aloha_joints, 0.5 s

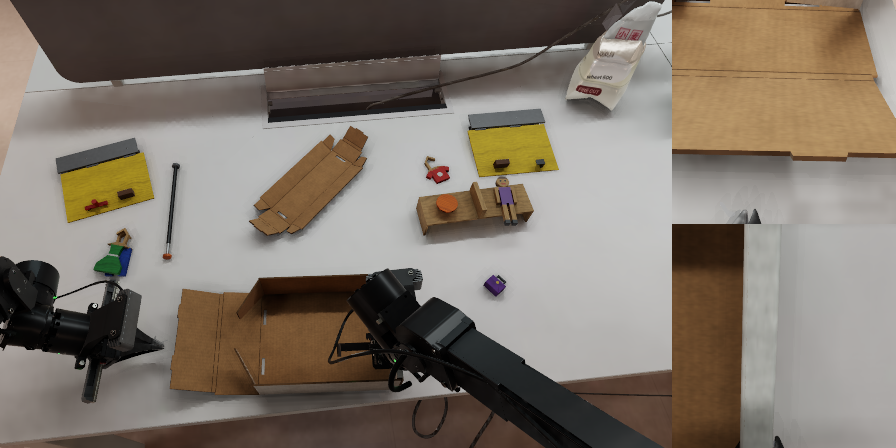R joints 35 110 79 -45 11 36, 350 -93 44, 28 -2 -96, -4 -100 0, 8. L joints 15 127 92 -72 47 113, 377 264 41, -4 -77 -64, -100 3 2, 0. Camera 155 7 756, 50 -3 -87, -8 -100 0
[0.266, 2.217, 1.613, -1.254, 0.826, 1.980, 0.00, 0.614, 1.921, 1.386, -0.781, 0.188, 0.625, 0.10]

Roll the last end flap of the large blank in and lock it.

[0.157, 2.126, 1.532, -1.139, 0.838, 1.833, 0.00, 0.613, 1.924, 1.382, -0.796, 0.198, 0.631, 0.00]
